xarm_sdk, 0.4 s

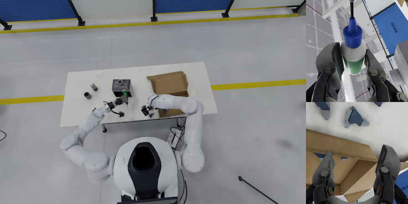R 474 -76 100, 21 3 -98, 82 53 20, 73. L 508 145 230, 45 -89 0, 48 24 -85, 36. Camera 2 -45 1335, 38 -3 -93, -8 -100 -1
right.set_servo_cartesian([474.4, -76.1, 99.9, 168.6, 4.9, 122.0])
right.set_gripper_position(522)
left.set_servo_cartesian([508.2, 144.7, 230.2, -89.9, 32.2, -153.3])
left.set_gripper_position(255)

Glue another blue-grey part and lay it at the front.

right.set_servo_cartesian([462.9, -110.4, 101.7, 167.1, 2.4, 105.0])
right.set_gripper_position(526)
left.set_servo_cartesian([508.4, 145.0, 230.4, -89.9, 32.2, -153.3])
left.set_gripper_position(160)
